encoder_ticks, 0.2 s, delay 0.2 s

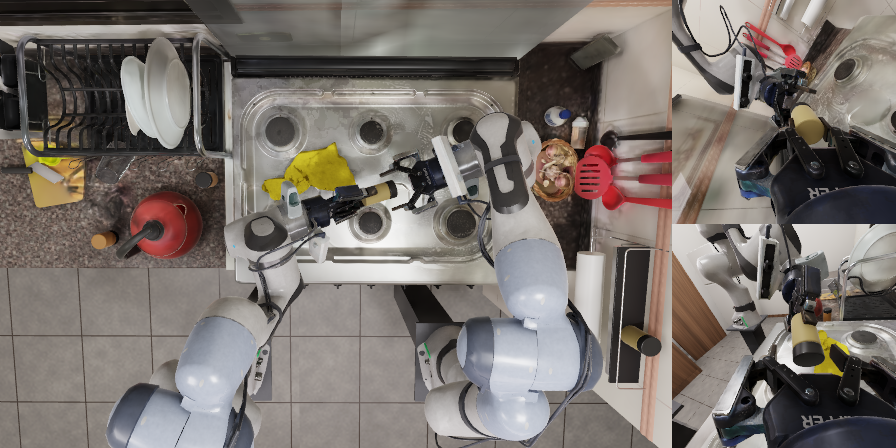R joints 9 26 -14 -119 63 83 42, 447 -98 202, -37 89 -26, 92 33 -21, 82. L joints -32 6 9 -147 -121 121 38, 441 -60 215, 28 -92 -26, -51 8 -86, 42. Camera 507 18 1372, -11 0 -99, 0 -100 0
2145,2344,1888,700,2762,2998,2529,82,1682,2112,2151,380,673,3425,2480,42

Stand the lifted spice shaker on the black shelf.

2146,2339,1886,694,2760,2999,2527,82,1683,2104,2151,373,674,3423,2479,2
